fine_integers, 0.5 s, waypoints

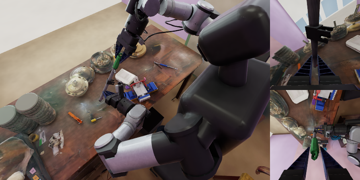R 466 69 384, 13 48 -87, -98 18 -5, 40. L 493 186 171, 99 1 -15, -7 -87 -49, 18. Camera 49 386 910, 37 -39 -85, -72 -69 0
46565,6859,38396,-17316,20522,4019,3985,49342,18607,17074,-20892,5396,-17852,1751

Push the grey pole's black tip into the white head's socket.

45850,3989,42668,-17722,20371,3663,4122,49424,18570,17298,-20917,5397,-17890,0
